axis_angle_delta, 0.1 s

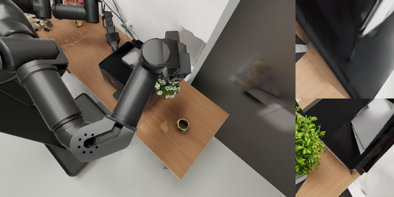R 346 -476 309, 21 24 -95, 75 -66 0, 83. L 381 -62 112, -31 -51 -80, -85 53 -1, 0. Camera 12 -648 863, 33 27 -90, 69 -72 4

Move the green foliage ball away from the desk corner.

right rotation: -0.21 -0.73 -0.65 0.1; gripper: 7.3
left position: -0.3 -2.0 1.0; rotation: -0.81 -0.26 -0.53 1.9
